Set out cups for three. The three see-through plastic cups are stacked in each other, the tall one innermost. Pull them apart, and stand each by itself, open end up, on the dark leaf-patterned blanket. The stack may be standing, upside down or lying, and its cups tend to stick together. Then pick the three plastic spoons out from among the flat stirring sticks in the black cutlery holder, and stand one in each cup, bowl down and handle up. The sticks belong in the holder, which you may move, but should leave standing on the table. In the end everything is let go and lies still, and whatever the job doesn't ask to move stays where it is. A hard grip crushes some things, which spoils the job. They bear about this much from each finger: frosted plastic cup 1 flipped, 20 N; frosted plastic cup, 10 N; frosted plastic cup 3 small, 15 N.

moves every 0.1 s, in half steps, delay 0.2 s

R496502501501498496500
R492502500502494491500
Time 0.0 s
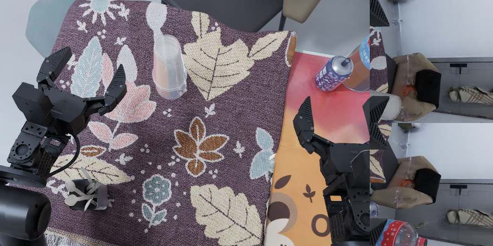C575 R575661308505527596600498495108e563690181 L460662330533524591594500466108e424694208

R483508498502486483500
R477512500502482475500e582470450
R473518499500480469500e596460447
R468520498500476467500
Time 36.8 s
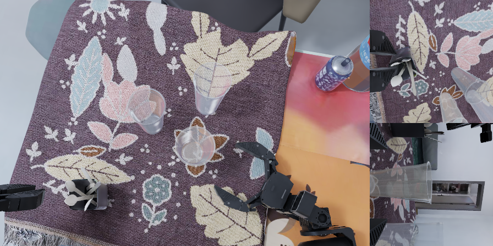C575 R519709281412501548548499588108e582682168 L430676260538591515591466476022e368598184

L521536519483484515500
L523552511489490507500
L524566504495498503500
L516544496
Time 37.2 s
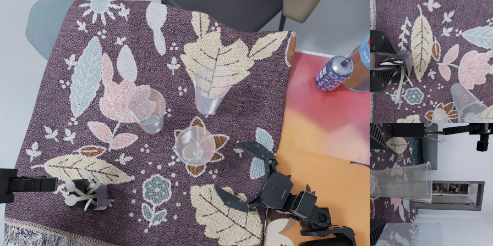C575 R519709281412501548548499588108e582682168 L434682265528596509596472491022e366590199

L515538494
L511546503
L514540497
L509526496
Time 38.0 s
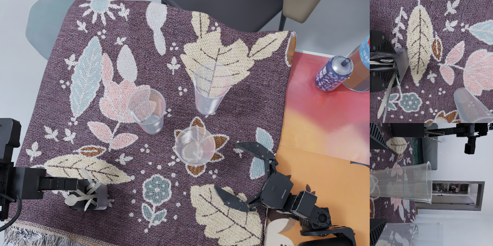C575 R519709281412501548548499588108e582682168 L439696265527596507596473492022e363597210

L500504500500500500485
hold
L499496502
L497490503
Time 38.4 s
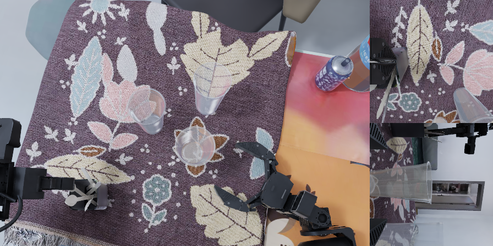C575 R519709281412501548548499588108e582682168 L439696266527596507596473493004e363596210

L490468511
L484450519
L477424533e503492479
L474406536e504490483
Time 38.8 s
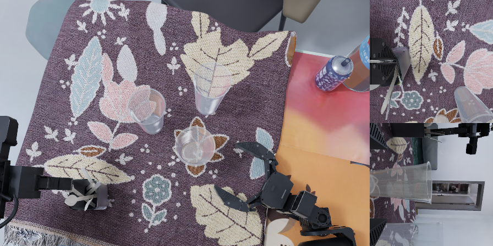C575 R519709281412501548548499588108e582682168 L438691266528596505596473493004e364595208

L474394542
L473390538
L480392528
L487392520
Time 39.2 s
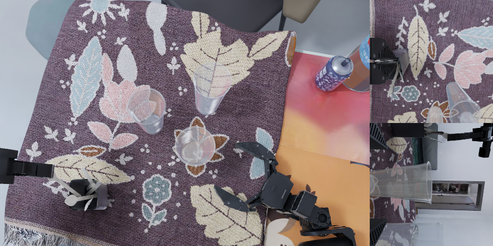C575 R519709281412501548548499588108e582682168 L433670271528596505596472493004e367589205

L493416512e574374481
L492438508
L494470501
L497488505
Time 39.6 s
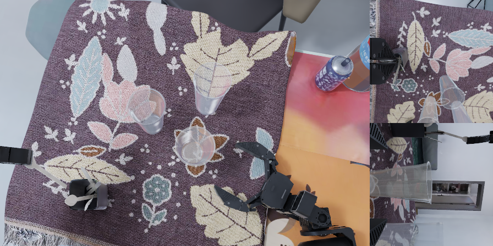C575 R519709281412501548548499588108e582682168 L432654273528596507596472493004e374576202

Le522474498
Le522476497
hold
hold
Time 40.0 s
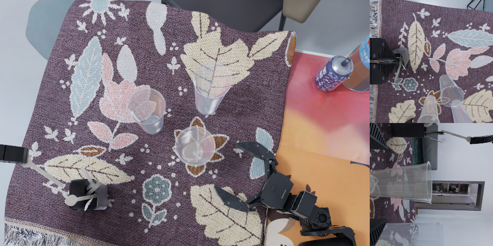C575 R519709281412501548548499588108e582682168 L432651274528596507596473492004e379569202

hold
hold
hold
hold
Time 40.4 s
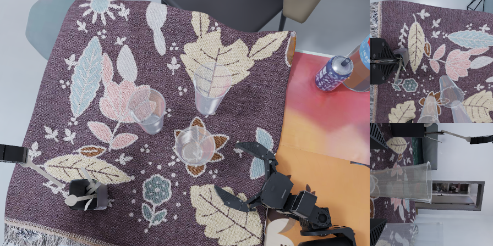C575 R519709281412501548548499588108e582682168 L432651274528596507596473492004e380569202

hold
hold
R502490501497498503500 L509498504503500495497
R505482505491498506500 L517496508504502491497
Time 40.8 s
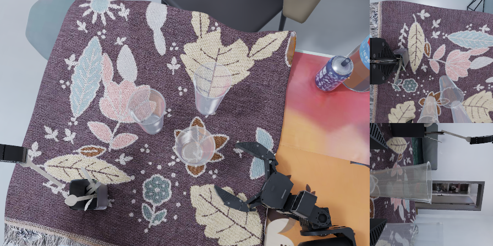C575 R519709281412501548548499588108e582681168 L431651274527596507596473493004e380568201

R513460509485494512491 L536492513507504480497e497504497
R515442511480490518491 L553488522512504472497e492510494
R518430514478488518485 L557488523513504470497
R518428514476486520488 L564488523514506465497
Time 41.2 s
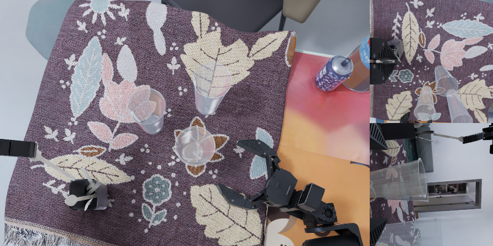C575 R521702282410498544544514589103e586679170 L438649278540591512592462489004e378571201

R513452509486490512493 L541492514509504477497e487518499
R513454511486492512489 L541490514509504479497e492512500
R516440513476490519492 L553488522514504474497
R513450511486492512494 L542492512509504477497
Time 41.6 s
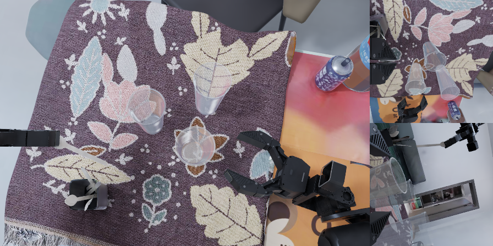C575 R524691284408492538534533588090e593676173 L448647282556581518582446482004e373577202

R513452511486492512489 L542492512509504477497
R516440513476488519491 L555486523513504470497e475540517
R514452513486492512493 L542492510507504478497e485526512
R514452513486494512489e510496524 L540492510507504480497
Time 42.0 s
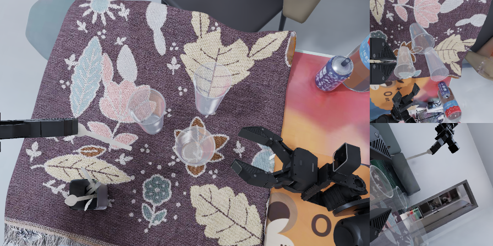C575 R527680286407486533522550584078e598674177 L459644287572566523570433474004e369584204

R516442513476490519491 L555486521513506470497
R514452515486494512493 L544492511509504477497
R513452517486492512489 L542492512509504477497
R509442520476488519491 L557486521513506470497
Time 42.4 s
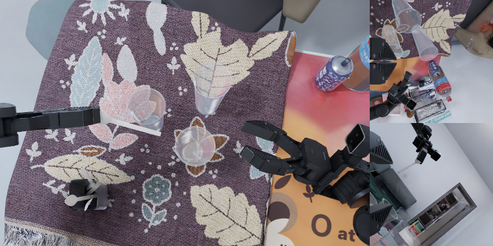C575 R530670288407481530513560579068e601672183 L467642290582552525558425468004e365591209

R509456518486494510494 L542494510507504480497
R503456520486494512490 L542492510507504480497
R500448523478490518491 L551486520512506472497
R502456522485492512493 L542494510507506478497
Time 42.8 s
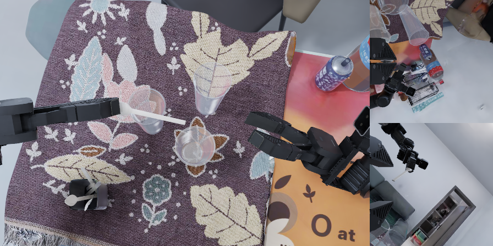C575 R531661291407474527500572569058e603670190 L475639295589535527544420459004e363599215

R501464518488494509489 L534496510506502482497
R498466517488494511491 L535492514508502482497
R498466517490494511494e489504532 L534496506504504483497
R498474515490494509500 L527498508502502485497
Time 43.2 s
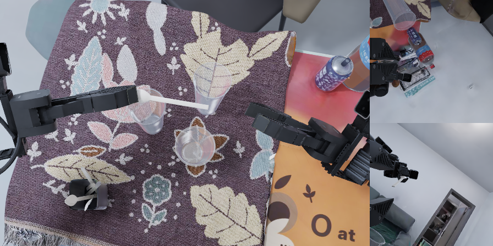C575 R532652295409469526490579561046e603669196 L484637298595519526530417453004e362608223

R501480510493498506500 L516500506502502491497
R500486506497498503500 L514500505502502493497
R497488505497498503500 L514496505504502493497
R498486507495498503500 L515498502502502491497
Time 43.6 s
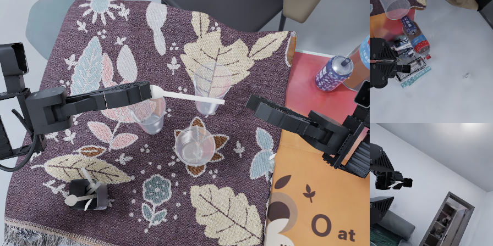C575 R532649297409466525485582556044e602669201 L488636300596511526523417450004e362614228

R497488505495496503500 L514498505502502491497
R500488506497496503500 L514500505502502493497
R499492504 L509500504
R499496502 L506500500
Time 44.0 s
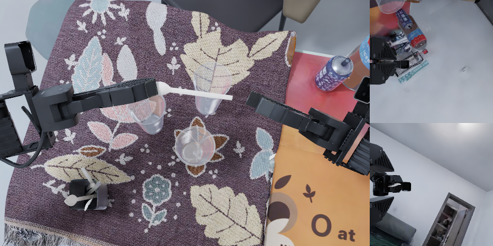C575 R532646298410465525482583553044e602669202 L490635300597506525518417448004e363617231

L504500501500500498497
hold
hold
hold
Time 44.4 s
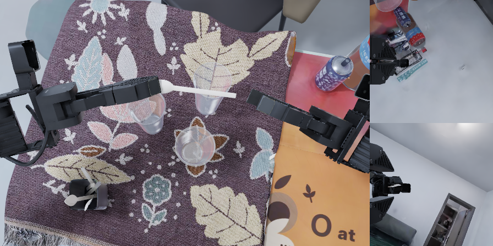C575 R532646298410464524481583553044e602669203 L491635301597504525517417448004e363619232

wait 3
R490500501499502502495
R480500501499502502495
R463498501499502502482
R453496504498502500485
R456494499500500500489
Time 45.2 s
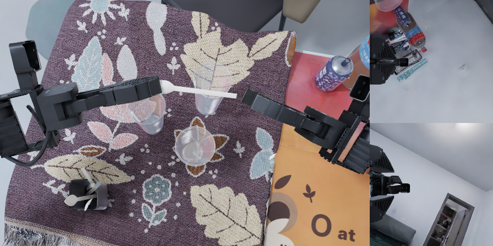C575 R529645299410464526481583552039e601670203 L491635301597504524517416448004e363619232

R465492499
R480494501
R487496499
R496496501500500502474
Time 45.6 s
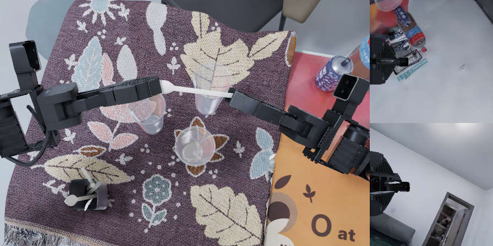C575 R520645299410464526481584552026e597673204 L491635301597504524517416448004e363620232

R498496500500500502475
R498498500500500500483
hold
L500500500500500500515
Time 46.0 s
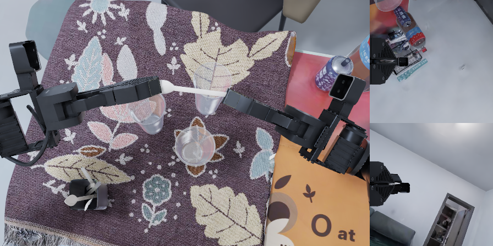C575 R520644299411463526481583552002e597673204 L491635301597504524517416448004e363620232

L500500498500500500515
R506502500 L489498499500500500512
R515504500 L480496501500500500505
R522508497502500493499 L459500492497498505500
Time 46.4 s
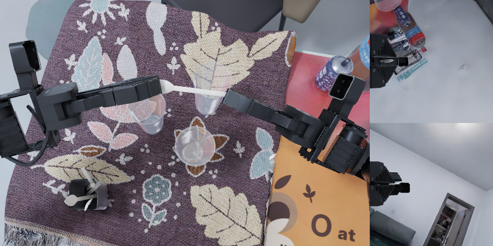C575 R520644299411463526481583552002e597673204 L491635301597504524516416448016e363617230

R525510494503500489499 L442504484494496510500
R517506494506500482499 L442514467492494517500
R506504490508500475499 L448522458489492521500
R501502489509498477499 L458522457488494519500
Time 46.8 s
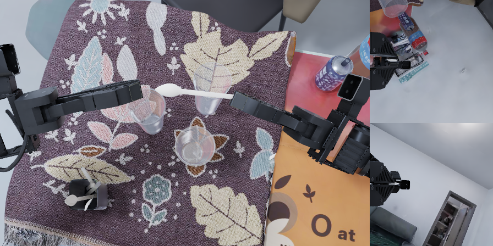C575 R523646298409468525485584553002e600671203 L482635298596509526521416451017e362609223

R499502490509498477499 L460522457490494519500e512450427
R496504491508498475499 L457524451489494521500e517452419
R495500489508498473499 L455524452489492521500
R495502489510498473499 L455524454489492523500
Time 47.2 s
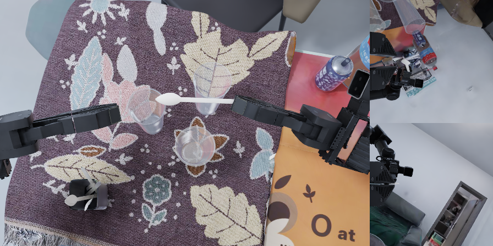C575 R523647296404482523499582557002e604666204 L473641289592525529536416459017e364595208

R495500487510498475499e513482509 L454526450487492524500
R495502489508498475499 L455524452489492521500
R496500491508498475499 L455526454489492521500e538476429
R496500491510498473499 L455526452487492522500e538484430
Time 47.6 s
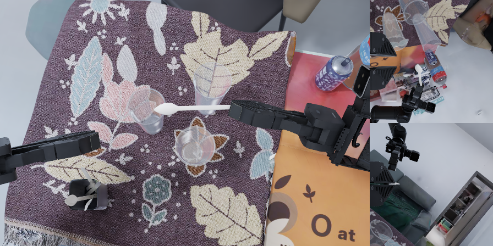C575 R522648294402499521513577562002e607662206 L463646279585542530551420469017e371584192

R495502487510498473499 L455522454489492521500
R495500487510498475499 L455524454489492523500
R495502487508498475499 L455526452489492523500
R493502487508498475499 L455524454489494521500
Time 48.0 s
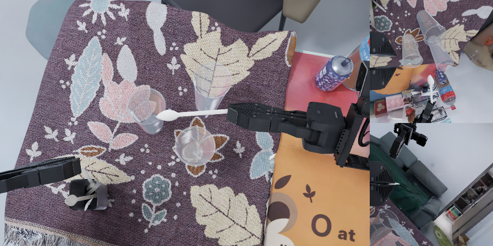C575 R521648292404516521526570567002e610657208 L454652269576558530565426479017e379579179

R495500489508496473499 L455524454487494522500e540498453
R495500487508496473499 L453526452487492524500e537504451
R495498489510498475499 L454522456491492523500
R493502487510498473499 L456526456489492523500
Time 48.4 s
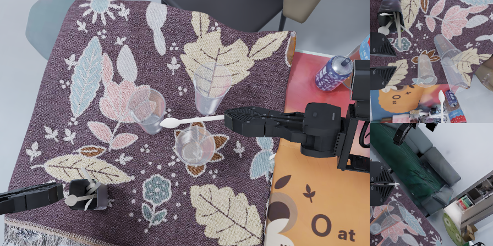C575 R520649290409535521539559571002e613650212 L443658257562574527578438491017e390576168

R495502487510496473499e517450518 L455530454487492524500
R495500489508496475499e517448516 L458528457489494521500e519518468
R498502490510498473499 L471538468489492521500e500518484
R495502489510498473499 L485538483490492519500
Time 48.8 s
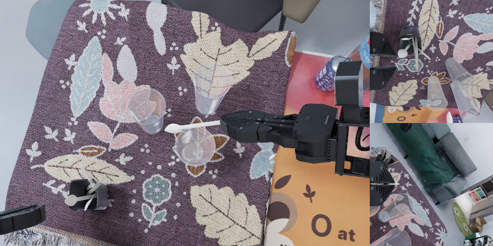C575 R518650288415548522546548575002e615644216 L435663249549584523586450499017e397575162

R495500489508498475499 L492538484490494517500
R496498493505498486499 L495522489494498510500e486510503
R494498493506496484499e505462513 L501520496496498507500e472520505
R496504491507498478499e503452518 L505520505497498505500
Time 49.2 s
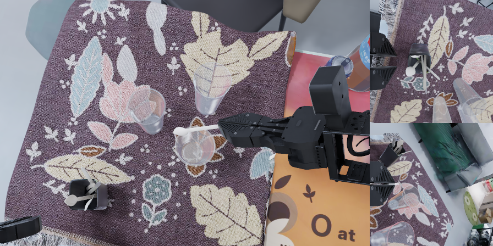C575 R518650286424560525553535577002e615636220 L432671245537591519592462506017e398575161

R498500490507498478499 L506520500495498505500
R498500492505498486499 L503514497
R494500491508498482499 L501506498e479524497
R493502489510498473499 Le475534492
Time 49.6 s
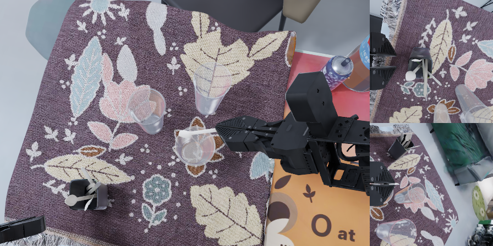C575 R517651285432569527556525579002e615629224 L432674245533593518593465508017e394576163

R491500488506496476499e490446527 L503498503
R493500489506496476499e489444523
R498502490510498473499
R494500491508496482499 Le484524496
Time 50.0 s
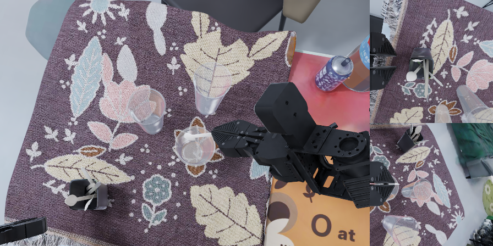C575 R516652283446579530559510580002e613620229 L432675245533593517593466509017e391580163

R497500495503498489499 Le482528494
L503498503
hold
hold
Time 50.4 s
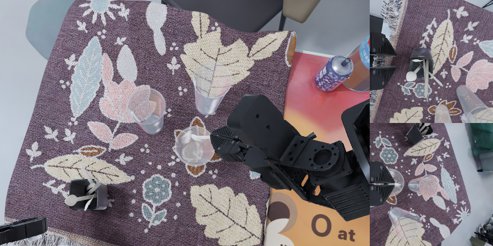C575 R516652282454583532558501581002e611615232 L432675245532593517594466508017e390582162

hold
hold
hold
hold
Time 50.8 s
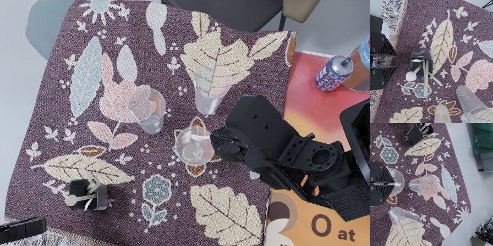C575 R516652282454583532558501581002e611614233 L432675245532593517594466509017e390582162

hold
hold
R501510496 L500502506504504501500
R502520491501498498499 L499504513509506502500
R501546489498498492499 L502512524516512504500
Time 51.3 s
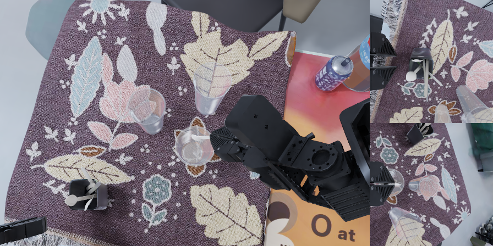C575 R515652282454583532558501581002e611615233 L432675245532593518594466507017e388584162

R498562490493498489499 L505518534522516505500
R487572499488500485499 L513528536521516503500e454570507
R482572509487500483499 L519538534517512502500e449572517
R483548506491498488499 L520526522510508499500
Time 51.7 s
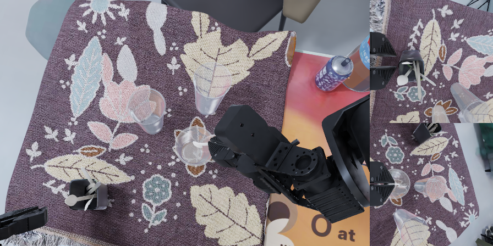C575 R515661281458586530558500582002e609617235 L431678251530592526595470496017e384590162

R486548510490500486499e466486536 L520534513
R486558516489500482499e454482545 L519550518
R486550512492500485499 L522542507e464536536
R486550512492500485499 L519536503e472540528
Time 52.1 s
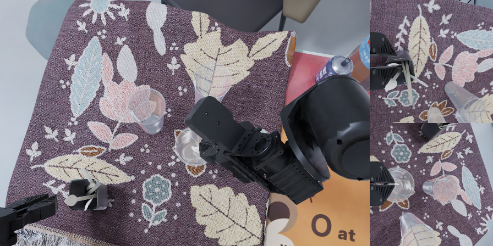C575 R511672282467592522558501582002e602616243 L434686257530590531596472489017e376599167

R485560514490500484499 L516536513
R487548507491498488499 L514524507
R495542505494500491499 L509514502
R496546507496500493499 L503514505
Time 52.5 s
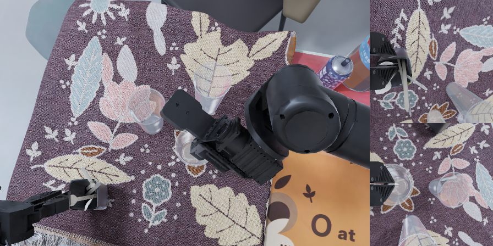C575 R508684285477596516557500582002e592616250 L438694258531590530595471489017e370606175

R497542503e487506507 L502510501e496522501
R500530498e498500500 L501504498e500522494
R504512499 L500500502502500500482
R504506499 L499500502502500500482
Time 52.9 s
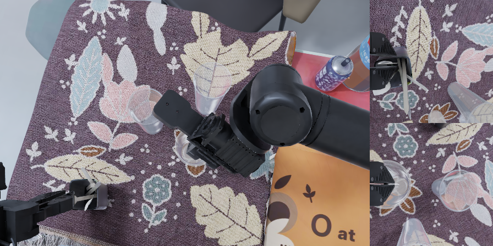C575 R507691286480597514558500582002e589618253 L438696259531590530595471489017e368608176

R502502501500500500514 L500500502500500500489
R502500501500500500511
R502500500500500500509 L498496500e502514491
R502498500 L496490499e506514484
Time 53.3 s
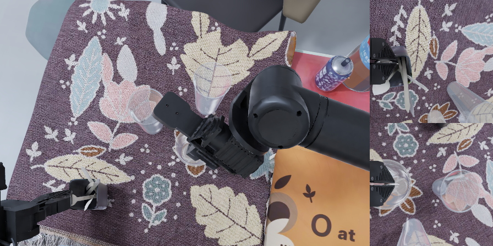C575 R507692286480597514557500582010e589617253 L438696259531590530595471489004e369610175

R502488500e502478500 L487468499
R502478500e500468500 L479448497
R503450503 L466424496
R500430502 L459408494e533490452
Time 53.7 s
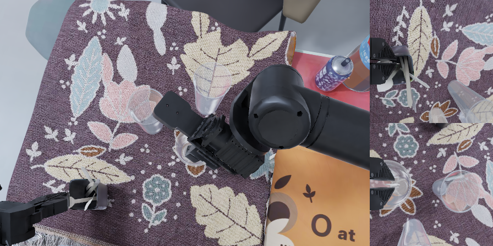C575 R507690285480597514557500582012e589615252 L437691257532590529595470489004e370610172

R502436508 L461412500e525494467
R501456506 L468424506505500503497
R500466502 L473430501
R500478502 L482454501
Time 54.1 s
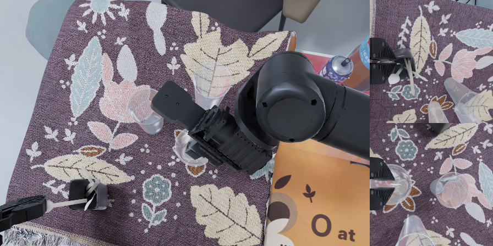C575 R508679285480597514558500582012e589607252 L431673255532590529595470489004e376607165

R500490502 L486456503
L494450500
R500496500e498482499 L490450502
Re497480497 L492460502
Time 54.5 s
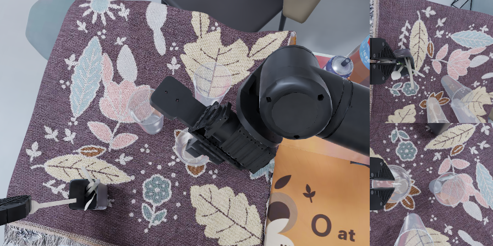C575 R507676286480597514558500582012e589604252 L429664255532590529595470488004e378603164

L494472501e521464493
L496478501e522462490
L496480501
L498482500
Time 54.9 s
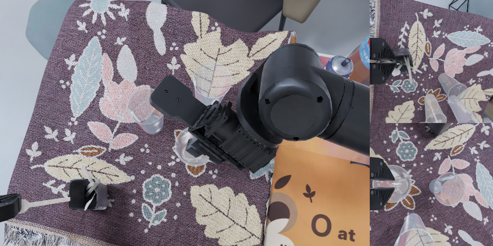C575 R508675286480597514558500582012e589602251 L428656255532590530595470488004e380597163

L498484500
L500486500e523470492
L500486500e529464491
L496490501
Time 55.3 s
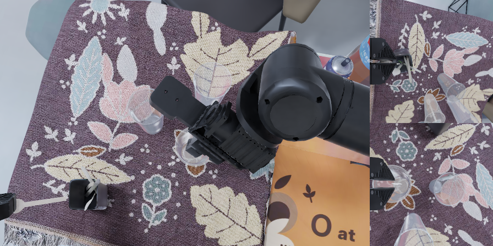C575 R508675286480597514557500582012e589602251 L428653255532590530595470488004e382593163

Re499486496 L498492500
Re499484496 L500494500
Le515486494
Le515488494
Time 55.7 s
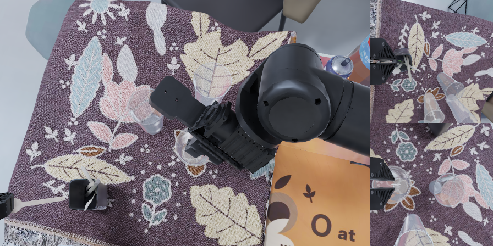C575 R507675286480597514557500582012e589601251 L428651255531590530595471489004e385589162

hold
hold
hold
hold
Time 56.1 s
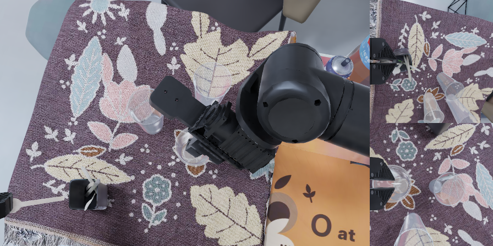C575 R508675286480597514557500582012e589600251 L428650255531590530595471489004e387587162

hold
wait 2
R504498499499502504500 L512500507501502496497
R508498500498504509500 L525498516502506491497
R515496500498506517500 L544496526500510485497
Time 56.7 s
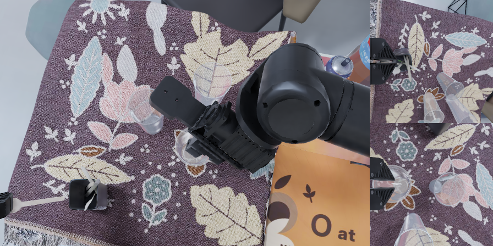C575 R508675286480597514557500582012e590600250 L428650255532590530595470488004e386587162

R516494500500506523500 L556496535499512482497e473474554
R519494501499508521500 L555496531499512482497e477472555
R518496499497508521500 L554498532498514484497
R518496499498508523500 L558496535499514482497
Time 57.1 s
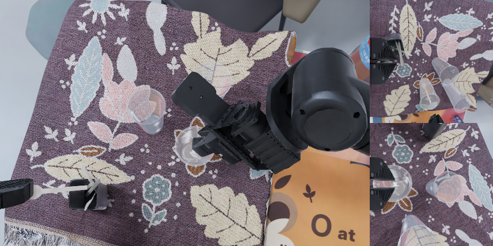C575 R510674286469594514560508580012e598605245 L438649261544585529590460481004e381585170

R520494499498508525500 L559494539499514482497
R514496498498506517500 L539496525499510488497
R516496500498506517506 L542496526500510485497
R516494500499506521506 L553494536501512481497e475506572
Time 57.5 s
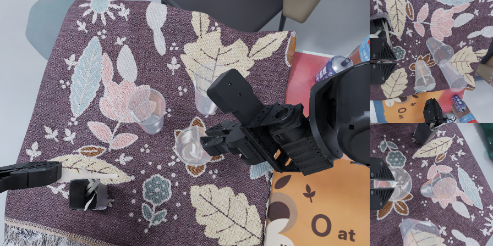C575 R514673286455588515562518577012e607612237 L449648268556579523582450473004e374584184

R523496502498510523505 L561494538499514480497e473512587
R514498498498506515500 L539498525499510488497
R516498500498506515500 L540498527499510488497
R516494500499506521500 L553494536500512484497
